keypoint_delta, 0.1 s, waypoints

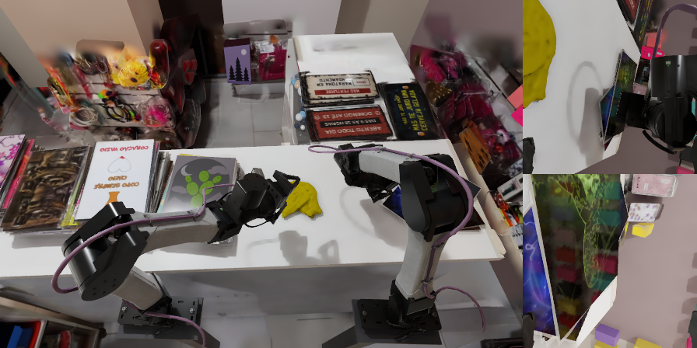R 410 750 479, 89 43 15, 42 -90 8, 88. L 71 697 418, 71 42 57, 33 -91 26, 89. Camera 872, -1 82 57, 100 1 0

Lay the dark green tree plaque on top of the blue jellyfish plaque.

R500502500499503500502495504 L500500501503498500499505497
